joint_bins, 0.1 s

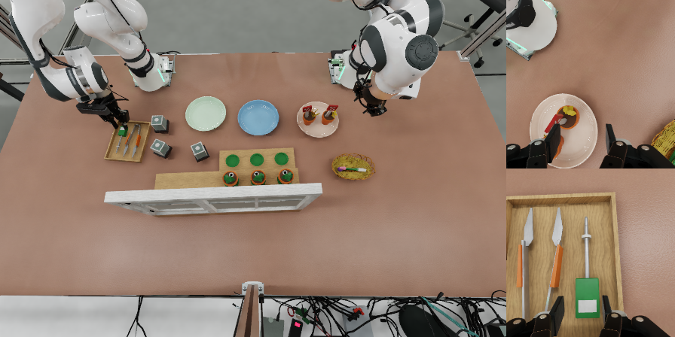R joints 8 -1 -18 -163 143 177 -146, 294 -619 46, 35 -3 -94, -10 -100 -1, 46. L joints 64 -64 -69 -137 -44 83 -96, 327 420 242, -29 12 -95, 83 53 -19, 54. Camera 823 26 935, -33 -2 -94, 0 100 -2

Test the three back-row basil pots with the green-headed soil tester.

128 131 128 129 129 126 127 132 128 128 128 128 128 128 128 156
